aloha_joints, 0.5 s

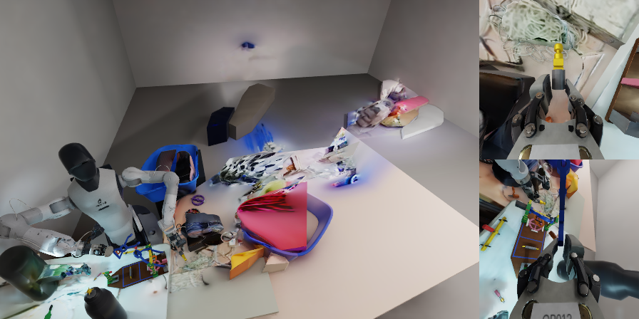R joints -138 50 133 -105 -19 -16 -7, 482 -6 361, 38 84 -39, 81 -10 57, 10. L joints 12 -30 25 -97 -21 36 -7, 511 358 54, 63 8 -77, 13 -99 0, 25. Camera 1532 217 1658, -66 42 -62, 53 85 0
[0.210, -0.521, 0.437, -1.688, -0.368, 0.620, -0.119, 0.20, -2.404, 0.876, 2.328, -1.839, -0.331, -0.276, -0.120, 0.08]

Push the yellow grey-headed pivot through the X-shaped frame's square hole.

[0.213, -0.402, 0.402, -1.860, -0.391, 0.595, 0.016, 0.00, -2.404, 0.876, 2.328, -1.839, -0.331, -0.276, -0.120, 0.00]
